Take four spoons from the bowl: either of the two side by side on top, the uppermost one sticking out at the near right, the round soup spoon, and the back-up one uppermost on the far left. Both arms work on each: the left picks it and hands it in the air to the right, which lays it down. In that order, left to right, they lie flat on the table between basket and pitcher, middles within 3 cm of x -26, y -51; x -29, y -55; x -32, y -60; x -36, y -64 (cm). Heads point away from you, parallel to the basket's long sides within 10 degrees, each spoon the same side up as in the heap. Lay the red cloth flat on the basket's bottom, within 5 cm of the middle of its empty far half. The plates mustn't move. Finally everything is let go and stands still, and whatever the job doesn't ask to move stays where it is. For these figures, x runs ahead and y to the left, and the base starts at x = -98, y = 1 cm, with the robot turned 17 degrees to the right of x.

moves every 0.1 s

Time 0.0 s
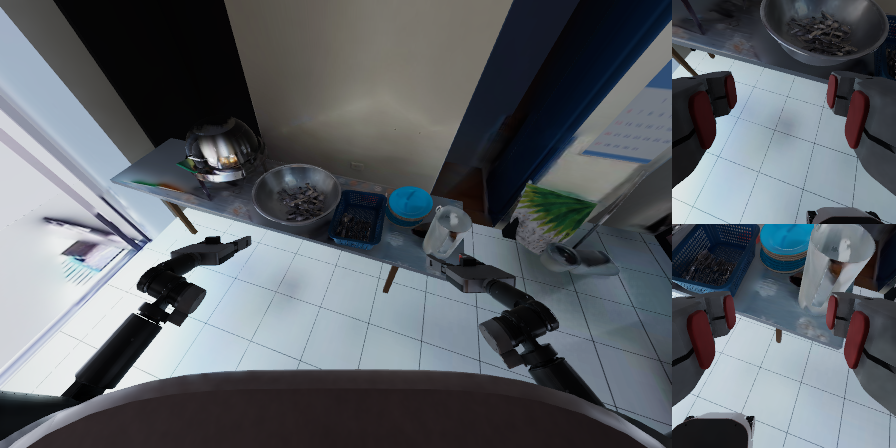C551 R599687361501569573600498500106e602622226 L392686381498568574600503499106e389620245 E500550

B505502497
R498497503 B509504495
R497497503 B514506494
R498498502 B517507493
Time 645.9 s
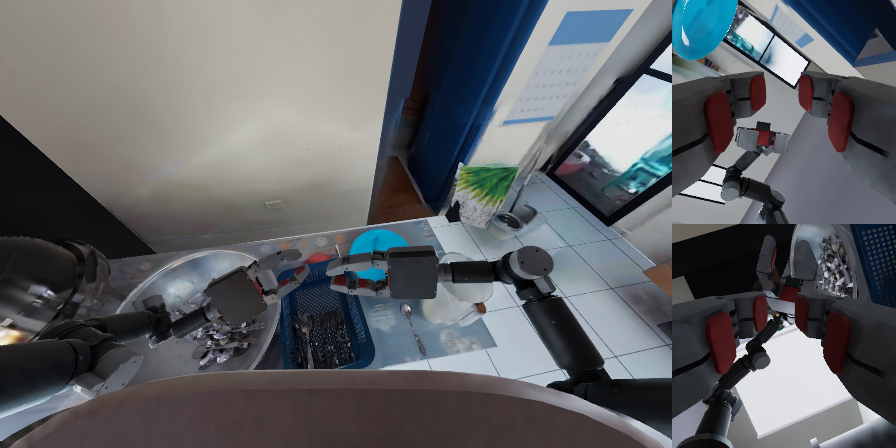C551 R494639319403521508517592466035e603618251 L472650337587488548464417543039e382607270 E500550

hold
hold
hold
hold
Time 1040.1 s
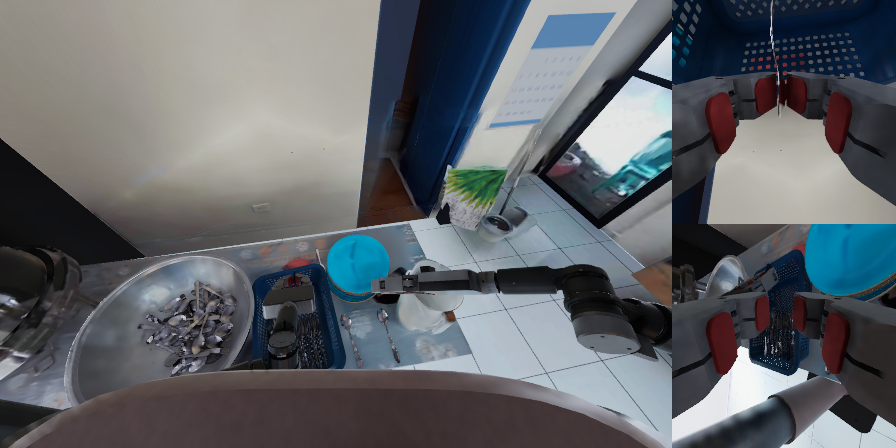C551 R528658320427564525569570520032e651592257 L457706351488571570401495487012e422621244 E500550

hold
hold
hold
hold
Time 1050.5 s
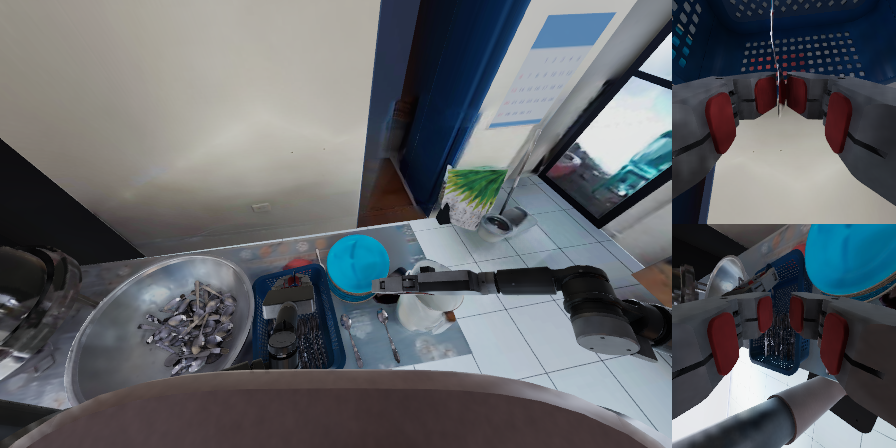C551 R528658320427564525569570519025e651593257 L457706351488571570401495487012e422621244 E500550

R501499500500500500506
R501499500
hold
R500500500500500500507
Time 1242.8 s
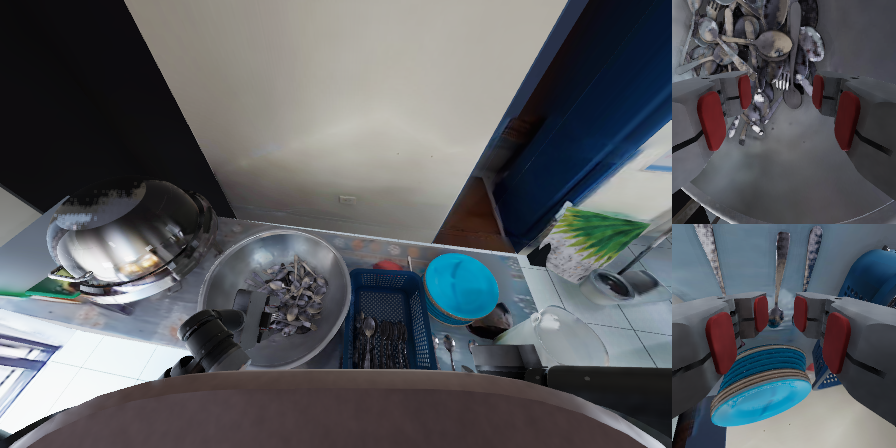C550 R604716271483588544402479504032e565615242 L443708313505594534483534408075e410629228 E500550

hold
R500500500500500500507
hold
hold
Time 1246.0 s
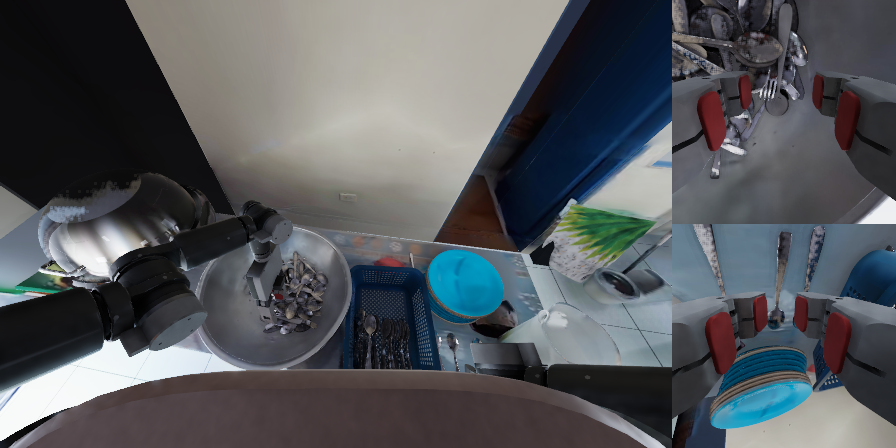C551 R606709274483588544402479503036e566615246 L447707320497598479482479404075e428584291 E500550

R499494500e502530507 L500501503496500502500e495510512
R500497500e503526505 L500503502497500502500e496509509
R500496500500500500507e502516502 L500500502e496504507
R500495499 L501497501e495498506
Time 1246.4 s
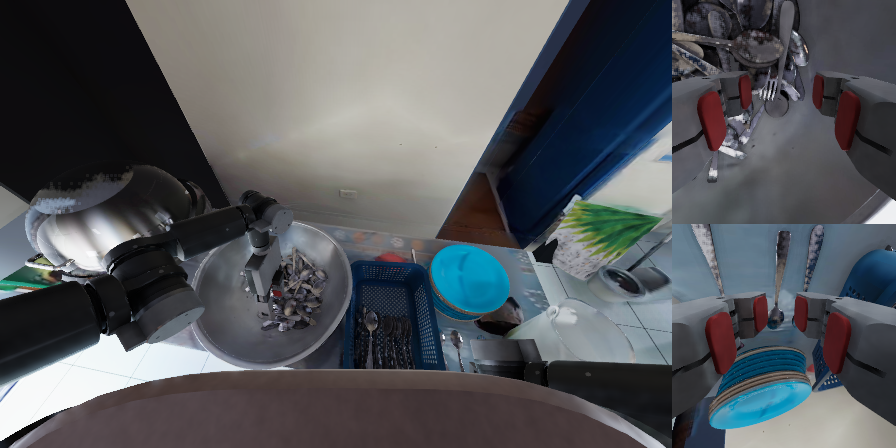C551 R606696279483588544402479504033e567608251 L447694325496597478483477404075e428574297 E500550

R500494499e500495501 L500494501e493494505
R498491499e500490501 L500492500e493491504
R500492500e499489497 L494494502
R499494500e498488495 L500495500
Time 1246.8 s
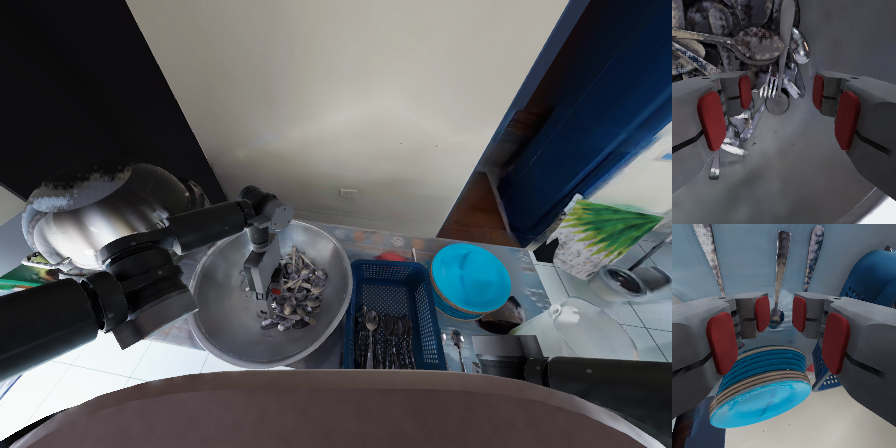C551 R604698274483588544402479503031e565613249 L444697321495597477483477404075e425577294 E500550

R499496500e497487494 L502497499
R500497499e498488494 L501498499
Re497488493 L501499498
Re496487492
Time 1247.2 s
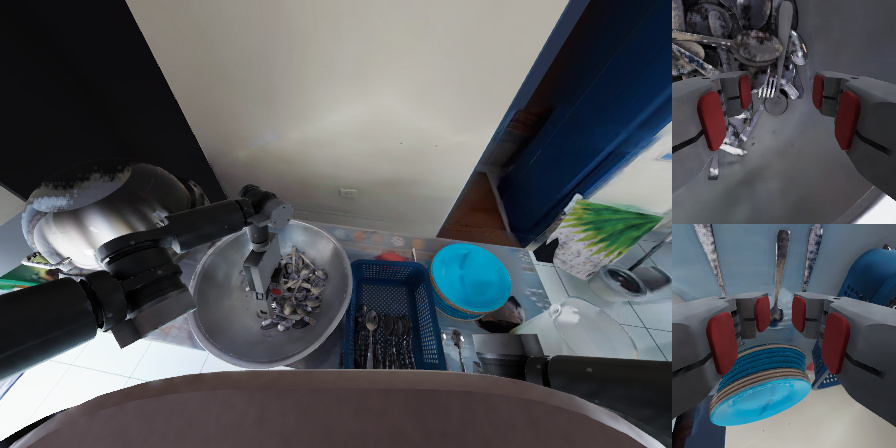C551 R604697274483588544402479503034e566613249 L445696321496597477483476404075e425576294 E500550

R499500500500500500506e496487492
Re496487491
Re496488491
R500501500500500500505e496488491
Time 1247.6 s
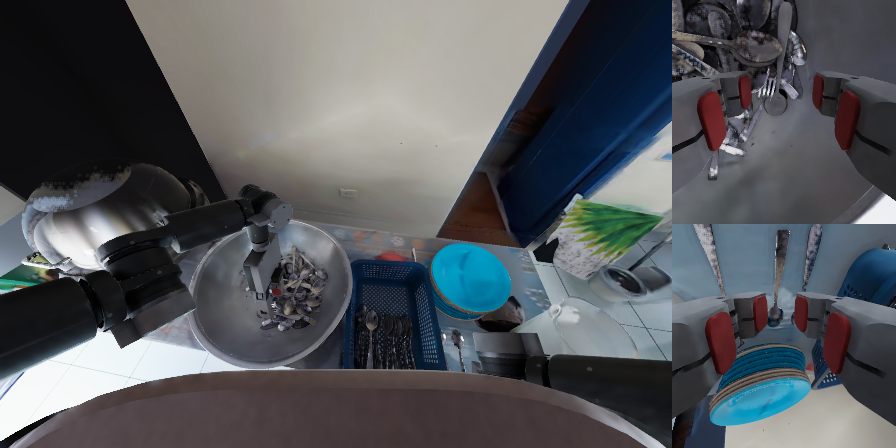C551 R604697274483588544402479503036e566613249 L445696321496597477483476404075e425576294 E500550

Re496488490
Re497488492
Re497488492
Re497488491
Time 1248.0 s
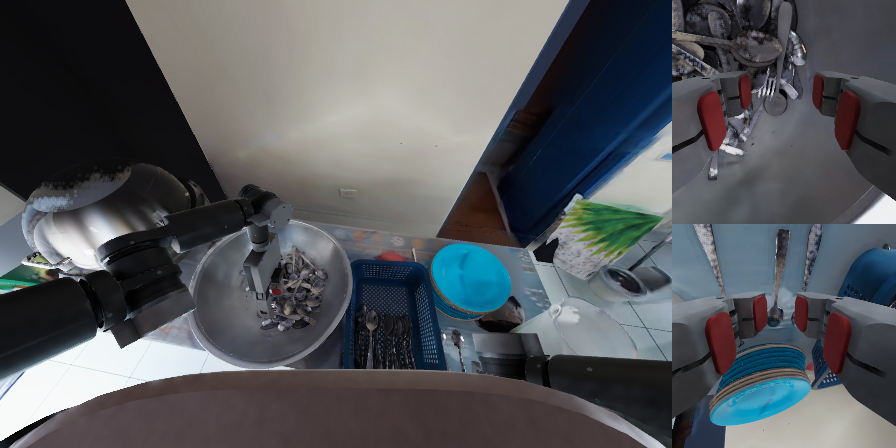C551 R604697274483588544402479503035e566613249 L445696321496597477483476404075e425576294 E500550

Re497488491
Re497488492
R500500500500500500505e497488492
Re497488492
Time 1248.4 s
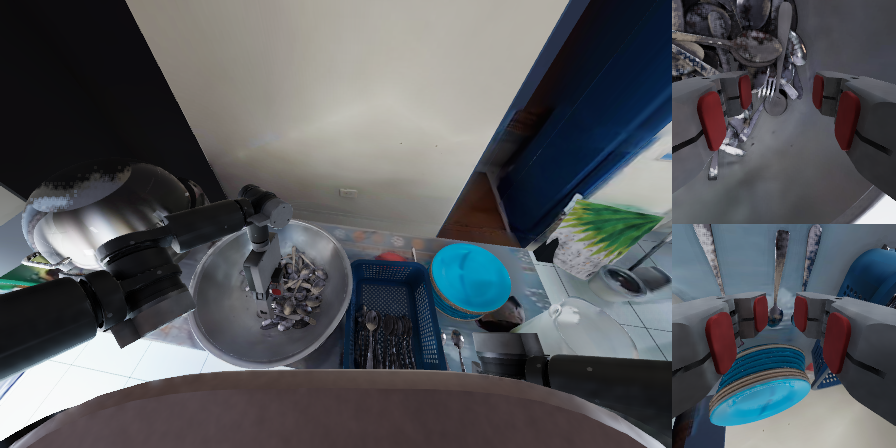C551 R604697274483588544402479503032e566613249 L445696321496597477483476404075e425576294 E500550

Re496488491
R500501500500500500507e496488490
Re496488491
Re497488491
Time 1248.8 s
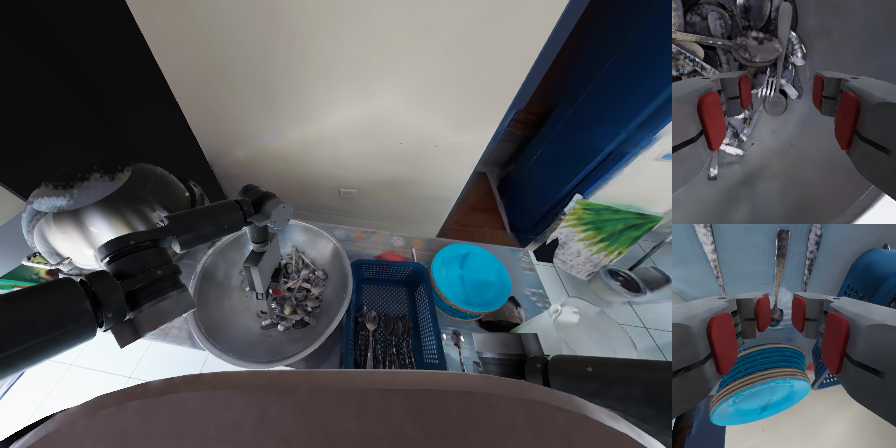C551 R604697274483588544402479503033e566613249 L445696321496597477483476404075e425576294 E500550

Re497488491
Re496488491
Re497488491
Re497488491
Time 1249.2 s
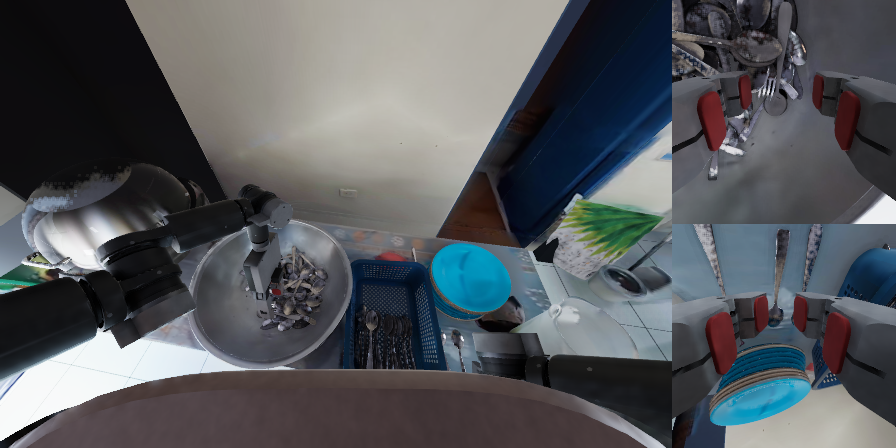C551 R604697274483588544402479503035e566613249 L445696321496597477483476404075e425576294 E500550

Re497488491
Re497488491
Re497488491
R500500500500500500505e497488491
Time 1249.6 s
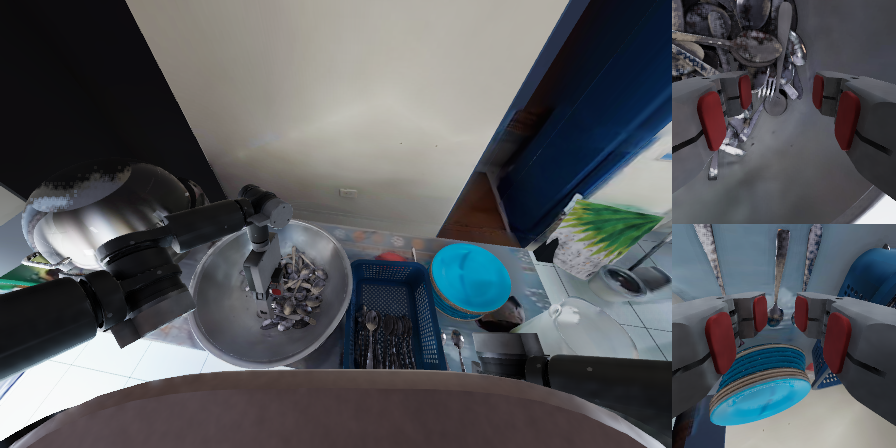C551 R604697274483588544402479503036e566613249 L445696321496597477483476404075e425576294 E500550

Re497488491
Re496488490
Re496488490
Re496488490
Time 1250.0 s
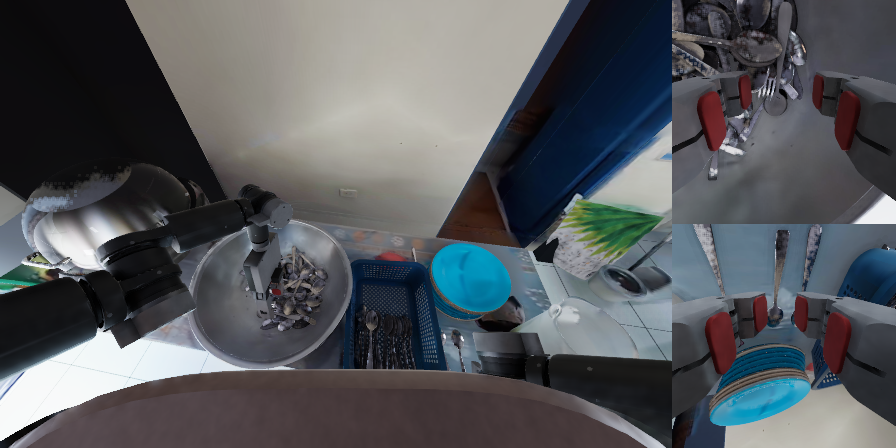C551 R604697274483588544402479503037e566613250 L445696321496597477483476404075e425576294 E500550

Re496488490
Re496488490
Re496488490
Re496488490
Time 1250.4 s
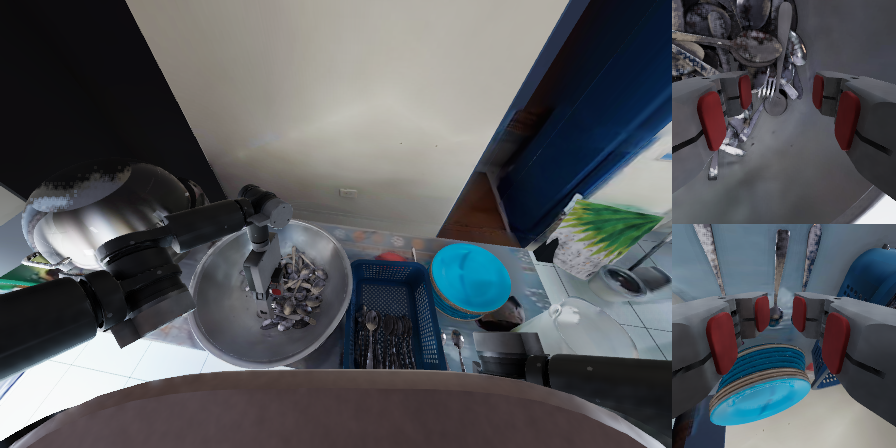C551 R604697274483588544402479503032e566613250 L445696321496597477483476404075e425576294 E500550

Re496488490
Re496488490
Re496488490
Re496488490
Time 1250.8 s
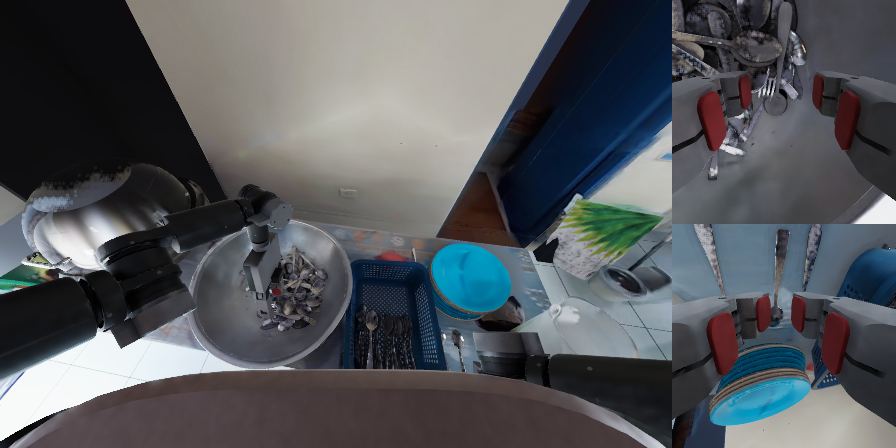C551 R604697274483588544402479503033e566613250 L445696321496597477483476404075e425576294 E500550

R500501500500500500507e496488490
Re496488490
Re496488490
R500501500500500500507e496488490
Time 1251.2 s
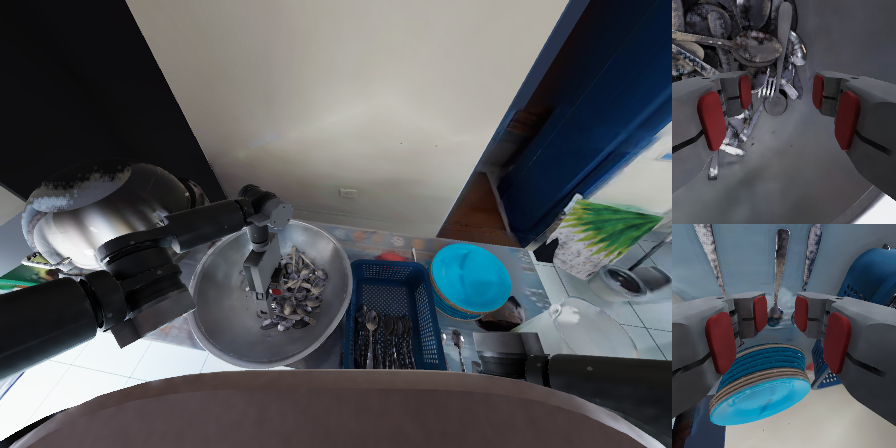C551 R604697274483588544402479503037e566613250 L445696321496597477483476404075e425576294 E500550

Re496488490
Re496488491
Re496488491
Re496488491
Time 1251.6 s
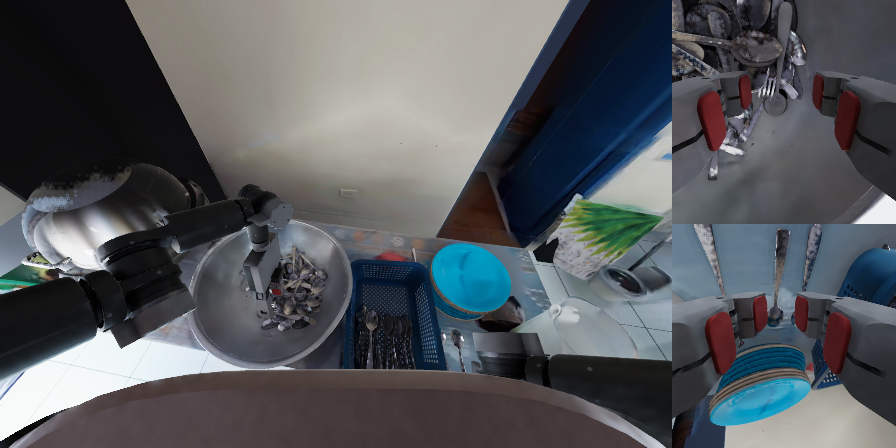C551 R604697274483588544402479503037e566613250 L445696321496597477483476404075e425576294 E500550

Re496488491
Re496488491
R500501500500500500505e496488491
R500501500e496488491
